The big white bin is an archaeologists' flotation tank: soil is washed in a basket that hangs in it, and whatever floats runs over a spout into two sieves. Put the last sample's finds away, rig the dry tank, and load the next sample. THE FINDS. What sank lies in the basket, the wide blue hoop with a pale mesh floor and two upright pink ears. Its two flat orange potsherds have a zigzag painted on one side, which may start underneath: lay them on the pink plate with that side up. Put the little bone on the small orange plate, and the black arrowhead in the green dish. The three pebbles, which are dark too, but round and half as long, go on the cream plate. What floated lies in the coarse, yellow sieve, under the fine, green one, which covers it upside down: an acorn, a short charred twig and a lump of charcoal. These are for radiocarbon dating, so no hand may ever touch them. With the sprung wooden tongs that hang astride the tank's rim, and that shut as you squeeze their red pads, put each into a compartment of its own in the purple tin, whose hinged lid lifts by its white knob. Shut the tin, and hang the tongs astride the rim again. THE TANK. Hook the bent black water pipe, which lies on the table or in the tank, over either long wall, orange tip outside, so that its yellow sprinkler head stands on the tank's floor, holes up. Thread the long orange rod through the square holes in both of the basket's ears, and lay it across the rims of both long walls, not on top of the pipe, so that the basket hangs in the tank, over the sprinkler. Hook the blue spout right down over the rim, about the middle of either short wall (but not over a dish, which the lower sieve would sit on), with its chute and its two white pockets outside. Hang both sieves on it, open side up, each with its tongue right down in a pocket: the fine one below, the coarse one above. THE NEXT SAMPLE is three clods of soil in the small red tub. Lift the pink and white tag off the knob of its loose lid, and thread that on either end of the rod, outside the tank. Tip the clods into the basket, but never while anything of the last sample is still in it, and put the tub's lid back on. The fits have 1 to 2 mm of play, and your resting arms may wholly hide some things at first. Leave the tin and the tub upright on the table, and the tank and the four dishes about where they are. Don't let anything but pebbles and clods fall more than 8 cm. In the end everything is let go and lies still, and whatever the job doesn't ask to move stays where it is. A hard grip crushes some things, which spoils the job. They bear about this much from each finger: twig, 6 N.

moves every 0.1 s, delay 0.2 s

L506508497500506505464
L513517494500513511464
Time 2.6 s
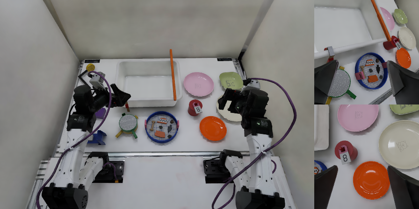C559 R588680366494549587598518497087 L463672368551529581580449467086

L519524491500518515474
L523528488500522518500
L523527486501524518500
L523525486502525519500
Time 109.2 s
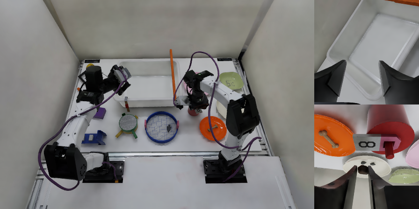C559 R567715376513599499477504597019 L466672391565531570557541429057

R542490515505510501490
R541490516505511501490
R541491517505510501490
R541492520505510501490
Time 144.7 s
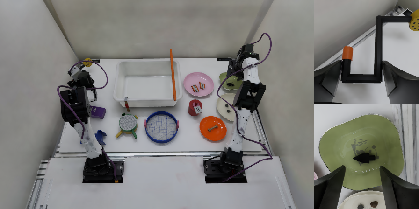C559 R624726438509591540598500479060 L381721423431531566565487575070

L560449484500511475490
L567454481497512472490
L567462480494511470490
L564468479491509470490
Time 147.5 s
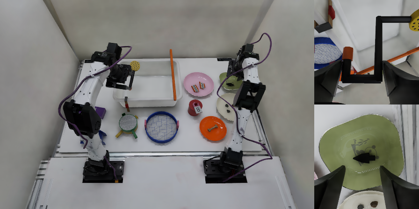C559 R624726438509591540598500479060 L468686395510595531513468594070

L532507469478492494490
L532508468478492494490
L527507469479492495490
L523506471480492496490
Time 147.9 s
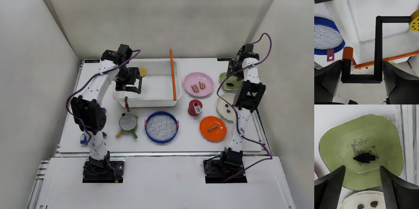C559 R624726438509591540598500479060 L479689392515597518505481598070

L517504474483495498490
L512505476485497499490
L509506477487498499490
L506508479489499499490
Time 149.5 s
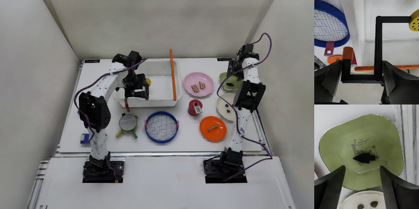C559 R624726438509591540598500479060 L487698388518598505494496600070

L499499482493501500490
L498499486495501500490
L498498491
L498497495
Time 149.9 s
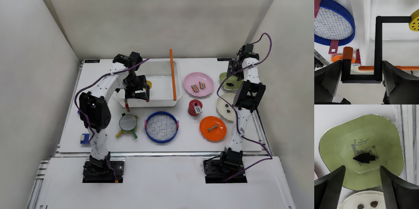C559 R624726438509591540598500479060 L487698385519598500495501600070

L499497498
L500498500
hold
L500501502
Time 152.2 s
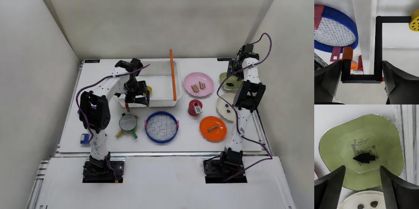C559 R624726438509591540598500479060 L487707384519598498496502600070

L499515504
L499514504
L499515504
L499516504
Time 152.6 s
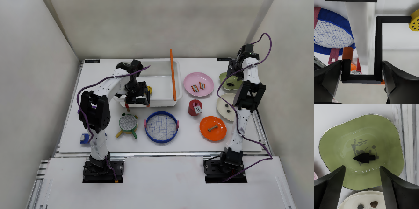C559 R624726438509591540598500479060 L488710384519598500496501600070

L499513503
L499511503
L498509502
L498509502
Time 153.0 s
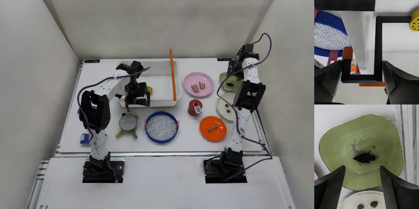C559 R624726438509591540598500479060 L488712385520598500496500600070

L498509501
L498509501
L498509501
L498507500
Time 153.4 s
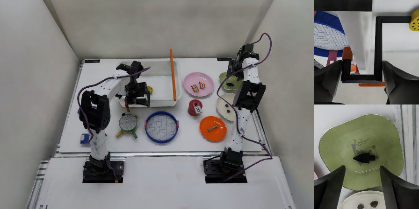C559 R624726438509591540598500479060 L488712385520598501496500600070

L499504500
L499503499
L499502498
L498502498
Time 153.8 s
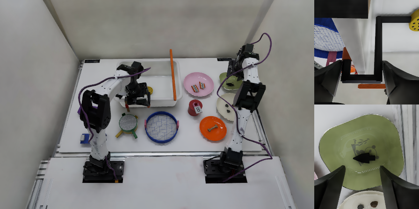C559 R624726438509591540598500479060 L488713386520598501496500600070

L498502498
L498502498
L499502498
L499502498
L499502498
L499502498
L499502498
L499502499
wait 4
L500501499500500500518
L500501499500500500518
L500501499500500500517
L500497501
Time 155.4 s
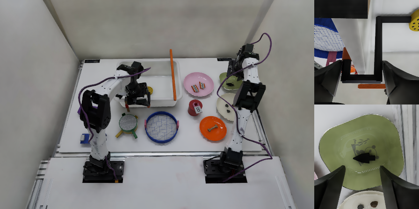C559 R624726438509591540598500479060 L488714385520598500496501600077

L501491503503500499500
L501491503503500499500
L501491503503500499500
L501482503503500498500
L500472502503500497500
L499463502503500497500
L498457503504500497500
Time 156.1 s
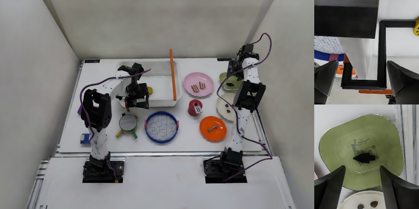C559 R624726438509591540598500479060 L488716385519598497496503600086

L497460500503501498500
L495467496502501499500
L484473486502500504500
L474476478502499509500
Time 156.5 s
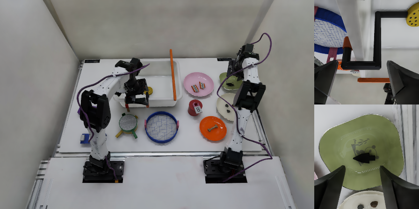C559 R624726438509591540598500479060 L487707386519598500496501600086

L475478480503499509500
L469483476503499511500
L464490474502499514500
L460494471501498516500
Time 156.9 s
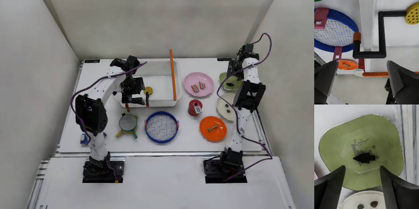C559 R624726438509591540598500479060 L482700381515599503496498600086

L457492470502498517500
L456490470502498517500
L456491470502498518500
L455495470501498519500
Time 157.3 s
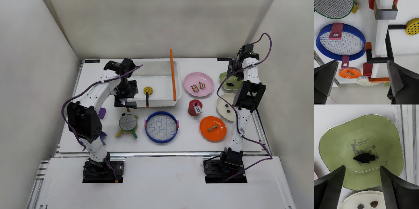C559 R624726438509591540598500479060 L473697373502600505495495600086

L454500469500498520500
L453503468500498520500
L464503477500499516500
L465507479499499516500
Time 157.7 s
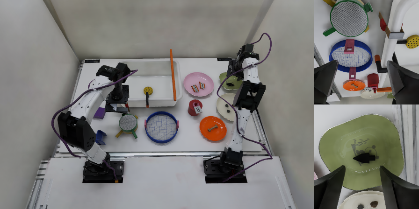C559 R624726438509591540598500479060 L462695364487599506494493600086

L464513479498500516500
L461519475497500518500
L459521474497500518500
L460520477499501519500
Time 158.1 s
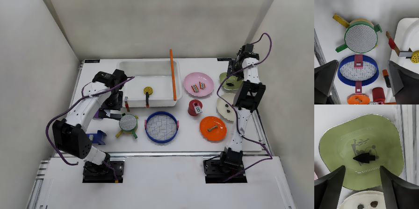C559 R624726438509591540598500479060 L452698357474596504494494600086

L460521479499501519500
L460522481499501519500
L461521482500501518500
L463519485500502517500
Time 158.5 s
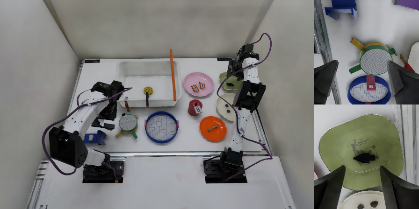C559 R624726438509591540598500479060 L442705347460591500495498600086

L471514490501502515500
L475511494501502513500
L478509495501502512500
L479509494500501511500
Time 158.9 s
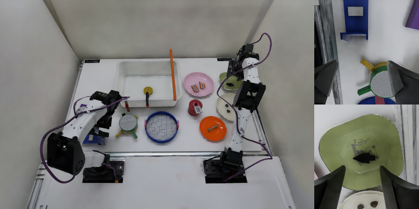C559 R624726438509591540598500479060 L433711340448586498496500600086

L481507495500501510500
L483505497500501509500
L485504498500502508500
L486504498501502507500
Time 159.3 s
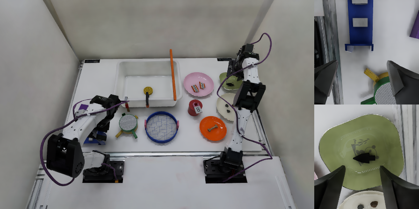C559 R624726438509591540598500479060 L429714337442582497496501600086

L487503497500502507500
L487504497500501507500
L488503498500501507500
L490502499500501506500
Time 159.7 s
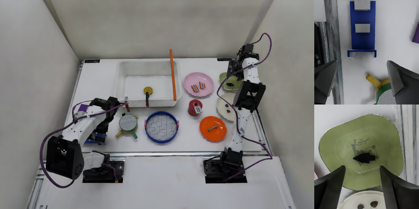C559 R624726438509591540598500479060 L427716336440580497496501600086

L492500500500501505500
L493499501501501505500
L493499501500501505500
L493499501500501504500
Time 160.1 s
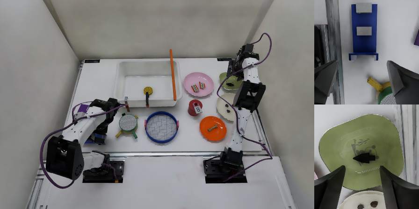C559 R624726438509591540598500479060 L426717335438579497496501600086

L495499501500501504500
L496499500
L498500500
hold
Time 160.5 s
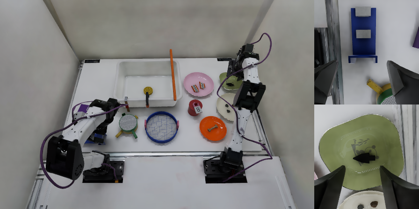C559 R624726438509591540598500479060 L424716336436577497497501600086

hold
hold
hold
L501512500500500500492
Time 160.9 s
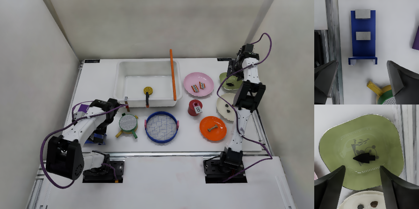C559 R624726438509591540598500479060 L424716336435576498497501600086

L501521500501500500492
L501527501501499500494
L502524505503499500500
L503519509505499499500
L503515508505499499500
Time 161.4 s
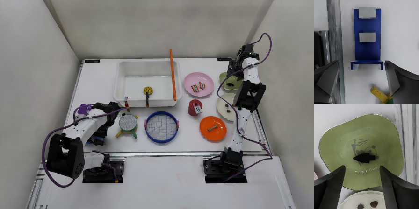C559 R624726438509591540598500479060 L423722333434575495497504600079

L503512508505500499500
L503511507504500500500
L502510506503500500500
L502510505
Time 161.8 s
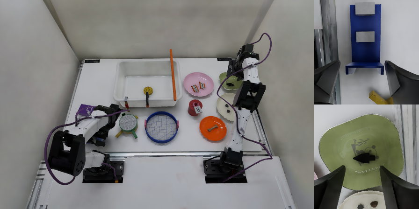C559 R624726438509591540598500479060 L423727334434575496497502600079

L502510505
L502507504
L502504504
L502501504
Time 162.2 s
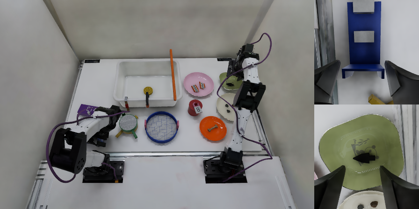C559 R624726438509591540598500479060 L423730334434575497497502600079

L502500504
L502500503
L502500502
L501500502
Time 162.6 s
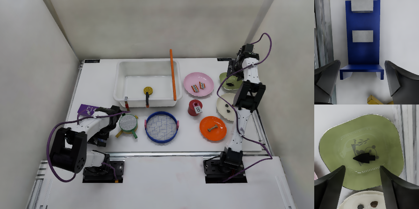C559 R624726438509591540598500479060 L423731335434575497497501600079

hold
hold
hold
hold
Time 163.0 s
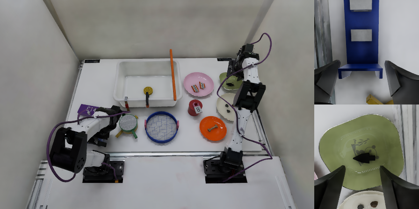C559 R624726438509591540598500479060 L424731335434575498497500600079

L500500500500500500460
L500500500500500500460
L500500500500500500460
L500500500500500500460
L500500500500500500460
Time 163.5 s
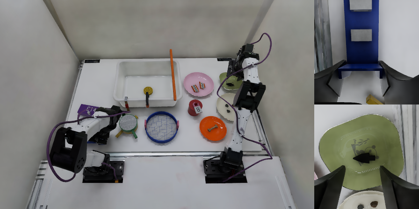C559 R624726438509591540598500479060 L424731336434575498497500600056

L500500500500500500460
L500484499
L500468499499500499490
L500460503498500495490
L501457509497499492490
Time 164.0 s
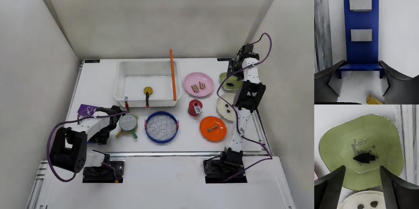C559 R624726438509591540598500479060 L424730335434575498497500600056

L501461512493499486490
L503465515489500480490
L506465520489502475490
L509466522490504472490
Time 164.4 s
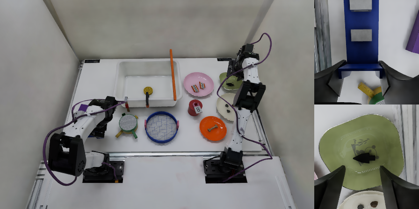C559 R624726438509591540598500479060 L423718341439579498493498600056

L512467523492507470490
L513466524495508469490
L514466525498509468490
L515465526501510468490
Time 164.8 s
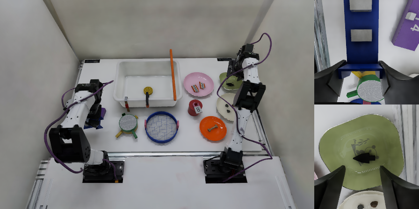C559 R624726438509591540598500479060 L422708350458591492491505599056

L516465527505511469490
L517465529507512469490
L518469530509511470490
L517473530510511470490
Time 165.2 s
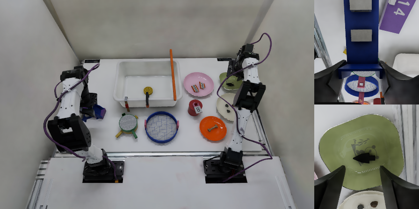C559 R624726438509591540598500479060 L422699360482598495496505600056

L517480531510511470490
L516483533511510470490
L516487537512510469490
L516489539513509468490
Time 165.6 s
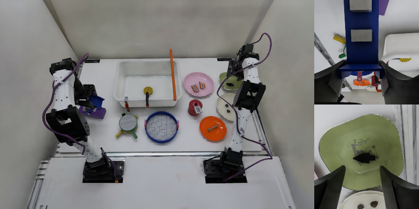C559 R624726438509591540598500479060 L422694370505600501503499600056

L516491541514509467490
L516491542516508466490
L515490543517506466490
L515488544519505467490
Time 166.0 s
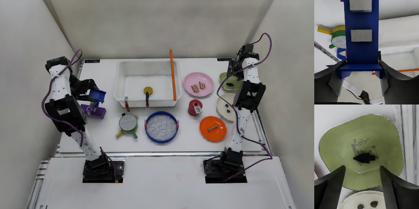C559 R624726438509591540598500479060 L423696380530595506507492599056

L514486549521504467490
L514485552523503467490
L514484551522501471490
L514483547521500475490
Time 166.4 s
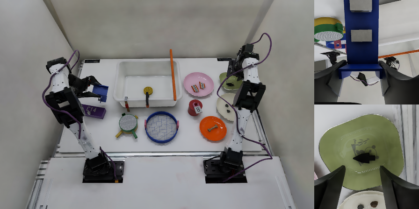C559 R624726438509591540598500479060 L425700391554583511506483598056

L514480540519500481490
L513477537517500485490
L515478534515500489490
L517479530513500490490
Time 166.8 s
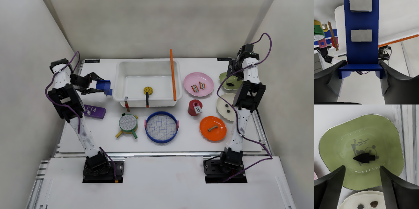C559 R624726438509591540598500479060 L427703402567572519502473596056

L516480525511500491490
L512479520509499491490
L509480519509499491490
L509480517509499491490
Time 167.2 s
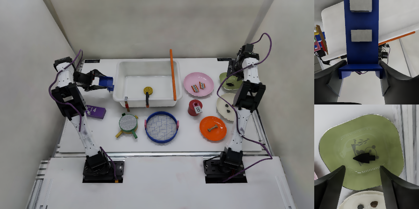C559 R624726438509591540598500479060 L429704408568570522503468595056

L510480518509500491490
L512480518509500492490
L512480519509500492490
L512480515508500491490
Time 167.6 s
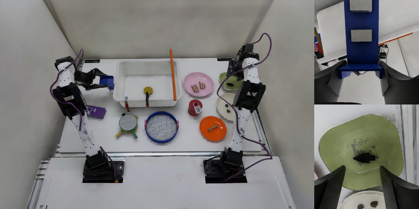C559 R624726438509591540598500479060 L430704411568570523502467595056

L510479513508500491490
L509480511508501491490
L509479510508501491490
L510478509508501491490
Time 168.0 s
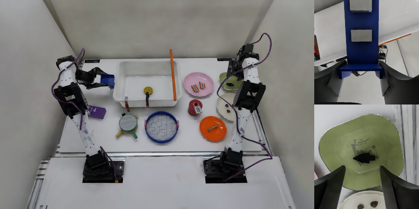C559 R624726438509591540598500479060 L430705413568570523501467594056

L509478508508501491490
L509479507507501492490
L509482505506501492490
L507487503504501494490
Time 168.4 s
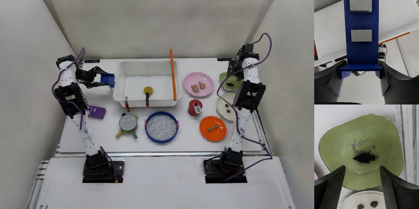C559 R624726438509591540598500479060 L431703414569568525501465594056

L504493501502500495490
L500497500
hold
L498501499
